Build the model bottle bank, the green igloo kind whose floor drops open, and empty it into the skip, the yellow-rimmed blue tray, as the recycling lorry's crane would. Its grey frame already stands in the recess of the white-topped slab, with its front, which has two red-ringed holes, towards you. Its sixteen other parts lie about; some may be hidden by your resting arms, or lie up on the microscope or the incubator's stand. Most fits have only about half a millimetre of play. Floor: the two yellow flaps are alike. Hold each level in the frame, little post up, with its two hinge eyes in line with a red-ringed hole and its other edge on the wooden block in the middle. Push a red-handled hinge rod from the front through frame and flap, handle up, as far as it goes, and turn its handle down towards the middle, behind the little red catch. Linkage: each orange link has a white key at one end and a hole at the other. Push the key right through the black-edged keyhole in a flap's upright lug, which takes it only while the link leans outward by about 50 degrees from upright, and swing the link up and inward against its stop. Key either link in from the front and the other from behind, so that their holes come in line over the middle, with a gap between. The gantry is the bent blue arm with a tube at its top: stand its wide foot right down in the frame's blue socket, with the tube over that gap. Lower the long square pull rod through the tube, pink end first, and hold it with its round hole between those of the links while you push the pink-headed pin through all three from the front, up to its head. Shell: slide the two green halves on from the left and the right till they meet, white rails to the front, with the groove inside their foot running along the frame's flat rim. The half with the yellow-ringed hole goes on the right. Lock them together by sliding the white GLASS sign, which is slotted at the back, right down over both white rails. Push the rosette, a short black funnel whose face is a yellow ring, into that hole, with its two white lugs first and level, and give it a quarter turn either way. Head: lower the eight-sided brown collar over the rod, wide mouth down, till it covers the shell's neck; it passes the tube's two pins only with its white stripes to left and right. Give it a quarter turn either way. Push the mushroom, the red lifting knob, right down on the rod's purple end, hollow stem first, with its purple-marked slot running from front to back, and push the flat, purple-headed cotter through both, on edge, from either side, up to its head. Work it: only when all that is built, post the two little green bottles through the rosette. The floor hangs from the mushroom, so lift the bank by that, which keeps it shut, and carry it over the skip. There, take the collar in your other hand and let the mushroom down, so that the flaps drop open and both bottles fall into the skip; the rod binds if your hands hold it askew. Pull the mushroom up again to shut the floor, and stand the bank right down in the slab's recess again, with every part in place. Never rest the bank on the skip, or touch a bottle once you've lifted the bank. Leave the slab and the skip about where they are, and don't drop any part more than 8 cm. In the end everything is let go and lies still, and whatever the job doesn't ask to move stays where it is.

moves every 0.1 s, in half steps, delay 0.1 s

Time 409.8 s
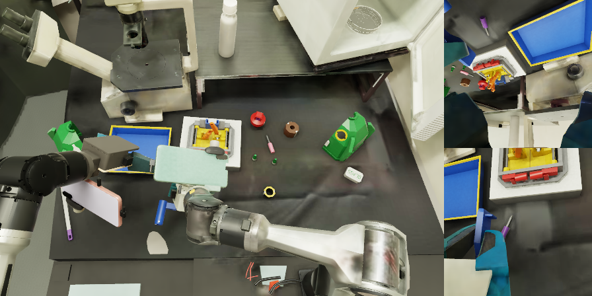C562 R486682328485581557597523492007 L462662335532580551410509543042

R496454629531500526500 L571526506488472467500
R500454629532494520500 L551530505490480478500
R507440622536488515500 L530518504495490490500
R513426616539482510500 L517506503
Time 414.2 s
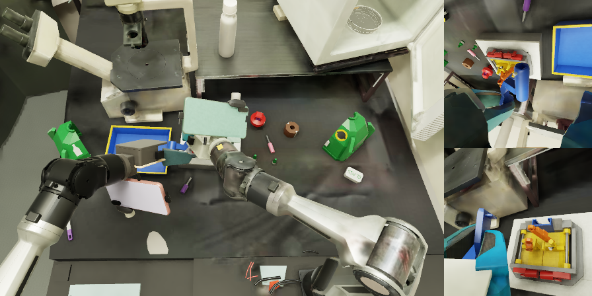C562 R489668362471557577592539506007 L478669339540576551408531525042

L502520497
L500516496
L499514494
L499514494
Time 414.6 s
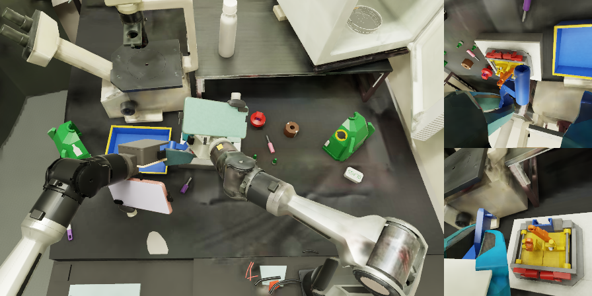C562 R489668362470557577592539506007 L479670340540576551408531525042

L499514494
L500514493
L499512494
L499510494
L499510494
L499510494
L499508494
L498508496
L498508496
L498508496
L498508496
L498508496
L498508496
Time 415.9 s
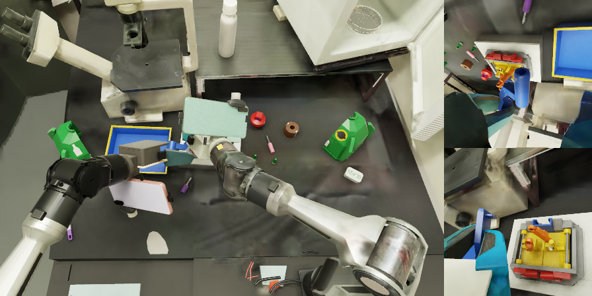C562 R489668362470557577592539506007 L479671339540577551408531525042

L499506497
hold
hold
hold
L500500500500500500460
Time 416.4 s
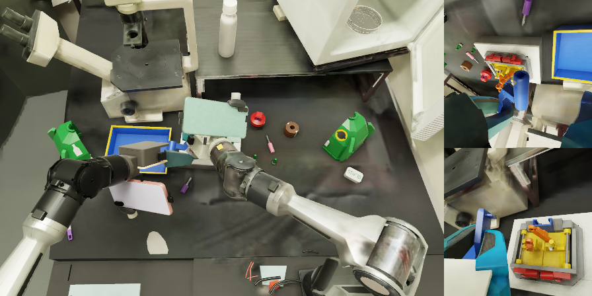C562 R489668362470557577592539506007 L479672339539577550408531524042

L500500500500500500460
L500500500500500500473
L503498499501500498482
L503498499501500498483
